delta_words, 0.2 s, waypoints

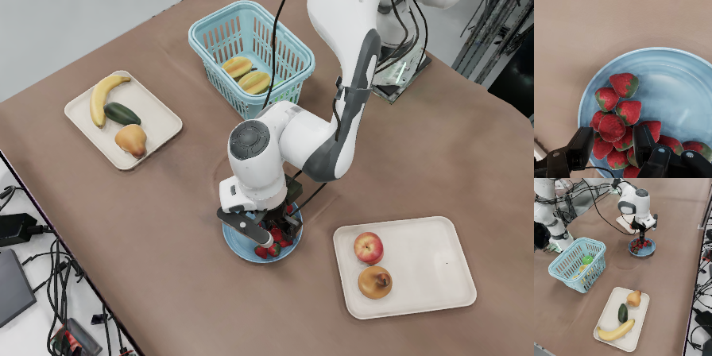R 24 905 324, 14 99 -8, -81 16 56, 41. Camera 966, 0 89 45, 100 0 0

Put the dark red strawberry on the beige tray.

R right 2 down 5 near 5 tipnear 1 tipright 1 close 1
